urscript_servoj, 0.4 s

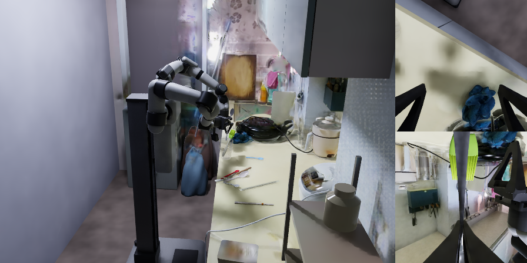R joints -87 18 -110 -121 -106 28 -52, 366 197 219, 69 69 -24, -71 71 0, 3. L joints -99 74 -111 -95 -28 -43 -42, 333 344 121, 0 0 -100, -50 87 1, 89. Torso joints 609. Base. Camera 377 -1773 882, -9 93 -34, 100 10 0
servoj([-1.5154, 0.3115, -1.9122, -2.1184, -1.8417, 0.4892, -0.9135]) # right
rq_move(246) # right
servoj([-1.7231, 1.2930, -1.9364, -1.6543, -0.4869, -0.7483, -0.7265]) # left
rq_move(3) # left
set_torso([0.609])
set_base([0.000, 0.000, 0.0000])

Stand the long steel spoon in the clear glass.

servoj([-1.4141, 0.2400, -1.9745, -2.0125, -1.9190, 0.5310, -0.9444]) # right
rq_move(255) # right
rq_move(0) # left
set_base([0.000, 0.000, 0.0003])
